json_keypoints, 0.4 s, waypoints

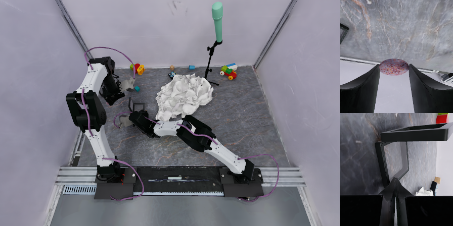R 372 218 22, 77 47 -43, 52 -8 85, 0. L 380 371 130, -4 2 -100, -94 -34 3, 43. Camera -111 12 852, 49 3 -87, 1 -100 -3
{"right": {"points": [279.1, 161.5, 73.6, 366.4, 218.7, 13.5, 376.9, 217.0, 30.4]}, "left": {"points": [385.2, 368.6, 249.5, 350.6, 360.2, 130.7, 409.5, 381.5, 128.6]}}

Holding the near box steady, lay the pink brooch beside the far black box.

{"right": {"points": [278.7, 158.2, 67.8, 364.3, 213.6, 3.8, 375.3, 212.4, 20.5]}, "left": {"points": [383.5, 416.5, 230.7, 360.6, 406.5, 111.0, 403.7, 426.3, 110.5]}}
